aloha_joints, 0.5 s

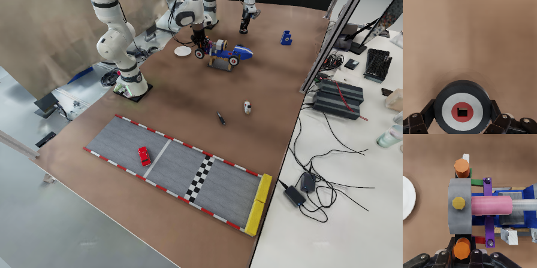R joints 12 6 48 -143 12 159 -48, 239 -61 139, -3 26 -97, 99 11 0, 23. L joints 6 5 -14 -161 -5 165 0, 364 473 41, -1 -6 -100, -4 -100 6, 76. Camera 846 -1128 869, -28 48 -83, 87 49 -2
[0.112, 0.094, -0.253, -2.810, -0.087, 2.885, 0.005, 0.86, 0.206, 0.109, 0.840, -2.498, 0.215, 2.773, -0.836, 0.26]

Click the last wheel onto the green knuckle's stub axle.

[0.066, -0.145, -0.322, -2.872, -0.930, 2.622, 0.659, 0.42, 0.206, 0.109, 0.840, -2.498, 0.215, 2.773, -0.837, 0.00]
